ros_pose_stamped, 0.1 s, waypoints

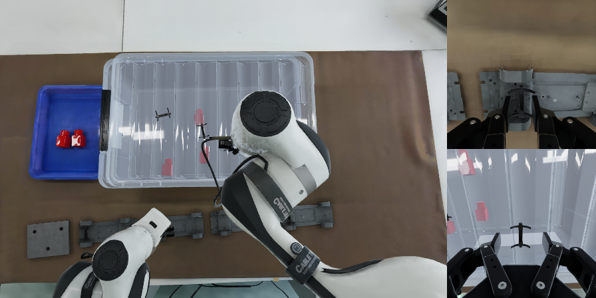R 537 -51 194, 0 -1 -100, -4 -100 1, 70. L 297 225 27, -1 -1 -100, 6 -100 1, 28. Camera 444 8 858, 14 0 -99, -1 -100 0
right_pose: {position: {x: 0.5367, y: -0.0514, z: 0.1944}, orientation: {x: 1.000, y: -0.022, z: -0.002, w: 0.003}}
right_gripper: {position: 0.0698}
left_pose: {position: {x: 0.2972, y: 0.2253, z: 0.0267}, orientation: {x: 0.999, y: 0.032, z: -0.006, w: 0.003}}
left_gripper: {position: 0.0285}

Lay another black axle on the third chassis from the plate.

right_pose: {position: {x: 0.5376, y: -0.0509, z: 0.1988}, orientation: {x: 1.000, y: -0.023, z: -0.002, w: 0.001}}
right_gripper: {position: 0.0702}
left_pose: {position: {x: 0.2983, y: 0.2317, z: 0.0263}, orientation: {x: 1.000, y: 0.028, z: 0.000, w: 0.001}}
left_gripper: {position: 0.0000}
